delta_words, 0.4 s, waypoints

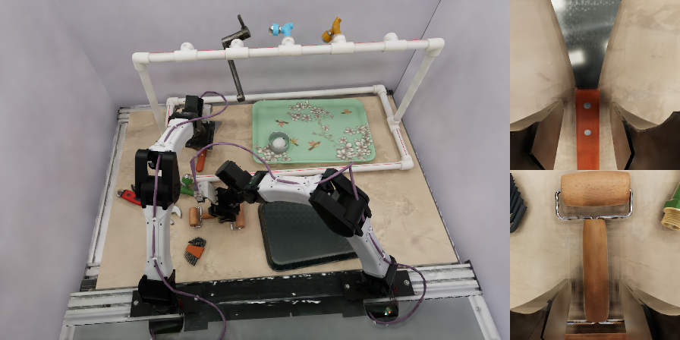R -133 945 402, -68 73 -8, -10 1 99, 46. L -213 948 673, 5 90 44, 99 0 -12, 45. Camera 971, -2 86 51, 100 2 0

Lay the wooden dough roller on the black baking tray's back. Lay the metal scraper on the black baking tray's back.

R right 1 tipleft 1 close 45 L left 1 down 1 near 1 tipaway 0 close 45
